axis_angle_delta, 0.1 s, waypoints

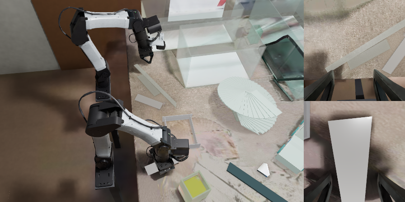R 251 -265 14, 0 -1 -100, 29 -96 1, 70. L 258 257 160, 24 -1 -97, -1 -100 1, 60. Camera 159 -673 1082, 7 58 -81, 99 -12 0

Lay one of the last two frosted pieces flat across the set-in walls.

right position: 0.0 0.0 -0.2; rotation: 0.62 0.27 -0.74 0.8; gripper: 7.1
left position: 0.0 -0.1 0.0; rotation: -0.12 0.18 0.98 0.4; gripper: 6.0
